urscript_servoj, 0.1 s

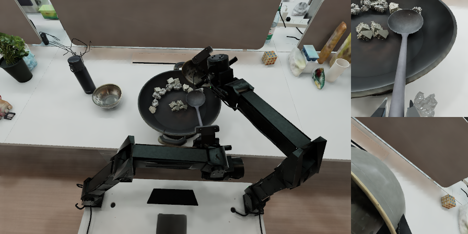R joints 31 85 79 -18 28 -27, 432 -143 305, 93 1 -38, 24 -78 57, 5. L joints -84 129 116 -77 -66 -92, 199 -112 168, 90 9 -43, 11 -99 2, 21. Camera -178 -34 855, 56 4 -83, 4 -100 -2
servoj([0.5414, 1.4807, 1.3829, -0.3068, 0.4925, -0.4770]) # right
rq_move(240) # right
servoj([-1.4720, 2.2528, 2.0176, -1.3452, -1.1539, -1.5975]) # left
rq_move(196) # left

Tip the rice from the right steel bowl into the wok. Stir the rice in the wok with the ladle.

rq_move(255) # right
servoj([-1.4727, 2.2543, 2.0183, -1.3842, -1.1759, -1.6026]) # left
rq_move(136) # left
